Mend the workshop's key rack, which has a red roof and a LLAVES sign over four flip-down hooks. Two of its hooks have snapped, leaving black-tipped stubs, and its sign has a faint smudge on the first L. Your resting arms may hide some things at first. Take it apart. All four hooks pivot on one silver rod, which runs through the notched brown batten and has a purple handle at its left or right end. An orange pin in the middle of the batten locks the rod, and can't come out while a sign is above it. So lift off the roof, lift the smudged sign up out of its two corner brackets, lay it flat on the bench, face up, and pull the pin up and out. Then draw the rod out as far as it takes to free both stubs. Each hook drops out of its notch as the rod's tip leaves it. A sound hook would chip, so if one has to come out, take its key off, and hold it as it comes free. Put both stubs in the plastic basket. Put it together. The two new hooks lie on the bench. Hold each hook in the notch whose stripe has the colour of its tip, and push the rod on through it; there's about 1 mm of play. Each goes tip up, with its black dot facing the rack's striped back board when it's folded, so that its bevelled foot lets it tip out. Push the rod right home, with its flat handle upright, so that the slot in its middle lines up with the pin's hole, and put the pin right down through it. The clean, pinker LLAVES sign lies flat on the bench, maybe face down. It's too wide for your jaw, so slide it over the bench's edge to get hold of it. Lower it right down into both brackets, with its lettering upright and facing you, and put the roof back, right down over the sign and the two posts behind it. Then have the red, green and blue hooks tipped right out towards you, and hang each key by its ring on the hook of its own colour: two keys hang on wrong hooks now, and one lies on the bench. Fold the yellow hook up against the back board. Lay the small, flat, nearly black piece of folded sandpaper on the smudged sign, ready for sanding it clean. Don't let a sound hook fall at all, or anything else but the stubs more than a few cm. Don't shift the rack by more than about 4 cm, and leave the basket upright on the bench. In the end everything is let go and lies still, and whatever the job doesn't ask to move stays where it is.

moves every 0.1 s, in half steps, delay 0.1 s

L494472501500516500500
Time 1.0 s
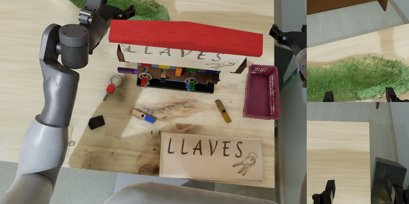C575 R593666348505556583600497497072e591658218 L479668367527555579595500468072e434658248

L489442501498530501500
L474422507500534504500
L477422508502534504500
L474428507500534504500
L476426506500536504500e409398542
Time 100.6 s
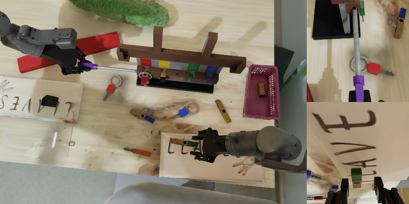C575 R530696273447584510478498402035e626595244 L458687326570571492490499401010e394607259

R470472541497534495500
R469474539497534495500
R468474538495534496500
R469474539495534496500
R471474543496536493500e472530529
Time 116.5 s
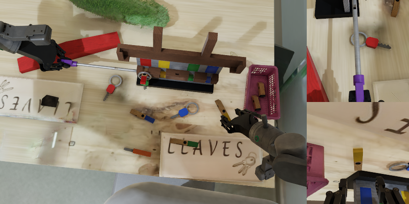C575 R557695293477583551409500459039e632596232 L443686328570571492489499401010e394605260

hold
R501518502503502496491
R500532500504502491491
R496538493502500492494
R496532493502498492500
R497526495501500493500
R497520495
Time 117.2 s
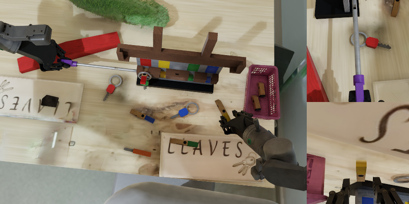C575 R556701294483582554409508459032e630600236 L443686328570571492489499401010e394605260

R498516496e497518499
R501516497e498518496
R501516497502500499500
R502518499
R498514496
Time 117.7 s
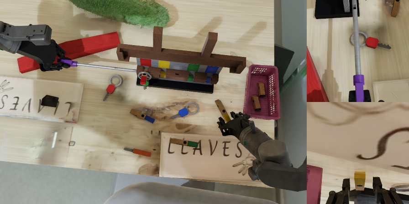C575 R556705294483582555409509460032e629603237 L443686328570571492489499401010e394605260

R500508496497500499475
R500504496497500499475
R501502497500500500484
R500500500500500500494
R499502498500500500494
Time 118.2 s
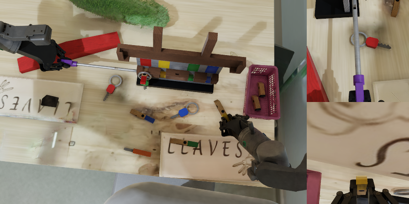C575 R556706294484582555409509459013e628603237 L443686328570571492489499401010e394605260

R501502497500500500494
hold
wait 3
R482464496491504500490
R465428494485508501490
R440422503484508504490
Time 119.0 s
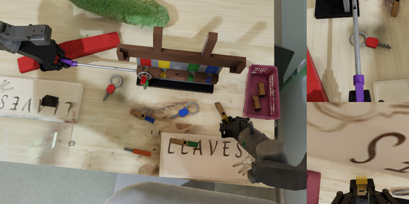C575 R554700291486586549407506463013e627602240 L443686328570571492489499401010e394605260

R430446501481508503490
R434462499483506502490
R436464503483508502490
R435466501478510501490
R437466504482508501490
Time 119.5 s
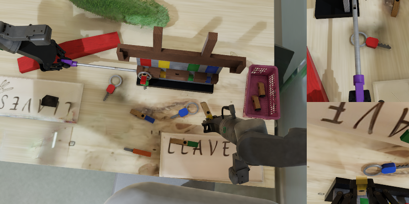C575 R539691289488594531404498471013e619600251 L443686328570571492489499401010e394605260

R438466511482508501490
R434466513479510500490
R435464519484508500490
R436468530483508498490e425462554
R438472538481508494490e414452555
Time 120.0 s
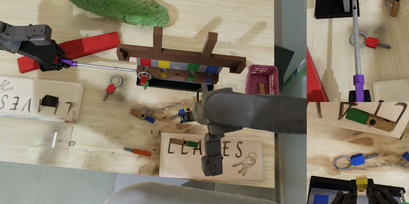C575 R524684290491599513402494480013e604597264 L443686328570571492489499401010e394605260

R445472545486506491490
R464482531493502495490
R469486528494502497490e450462520
R474488528493502495490e444454519
R478486535497502495490
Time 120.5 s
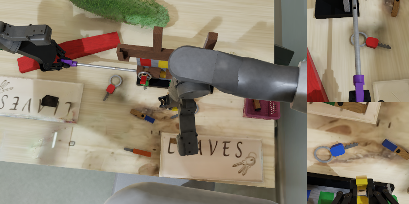C575 R514680297497600503401497484013e589589272 L443686328570571492489499401010e394605260

R482490526495502496490
R482492517e461476507
R483492514497500499490e464470505
R491494516498500496490
R490494515
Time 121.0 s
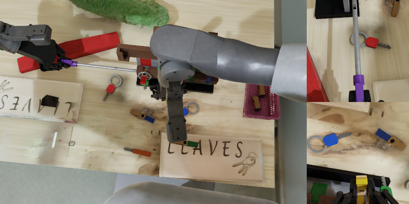C575 R510679302499600499401499485013e579583274 L443686328570571492489499401010e394605260

R488494511496502497490
R490494510e472486503
R490496507e480484501
R498498505
hold
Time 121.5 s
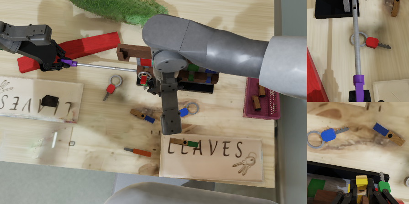C575 R509678304501600498401500486013e575582275 L443686328570571492489499401010e394605260

hold
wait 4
R501498506
R504498512497500499490
R503500510
R506502508
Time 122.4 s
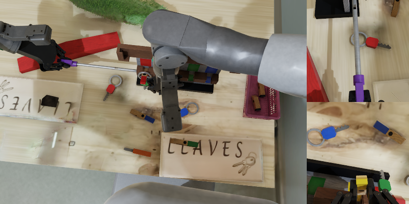C575 R509678305500600497401500486013e574581275 L443686328570571492489499401010e394605260

R511502508
R511502508e499488498
R507502510e497488499
R504500512
R502500508
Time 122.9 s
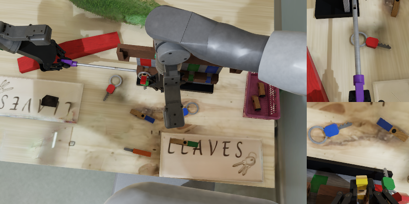C575 R510678307500600496401500486013e574580275 L443686328570571492489499401010e394605260

R502500504
hold
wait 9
R497500504500514500490
R490500507500528500490
R490502512500528500490
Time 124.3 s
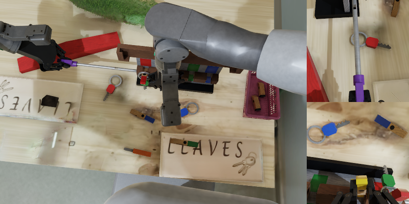C575 R509678308500600496400500496013e573581275 L443686328570571492489499401010e394605260

R492500515502524499490
R492500515502522499490
R495498516502514499490
R498498517500508500490
R499498512
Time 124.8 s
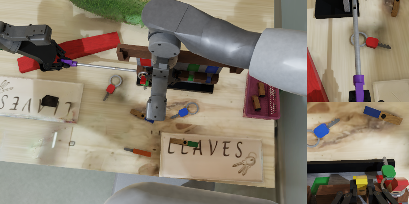C575 R507678311500600496401500511013e571582275 L443686328570571492489499401010e394605260

R498500505e496492500
Re497490499
hold
hold
hold
